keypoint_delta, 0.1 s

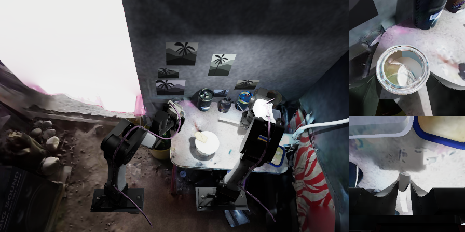R 376 923 474, 21 98 5, -35 12 -93, 22. L 40 931 516, 59 32 75, 78 1 -62, 71. Camera 975, 2 87 49, 100 -2 0

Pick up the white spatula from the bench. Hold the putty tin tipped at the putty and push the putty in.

R480472475494493526516494566 L497462506481513499557502459
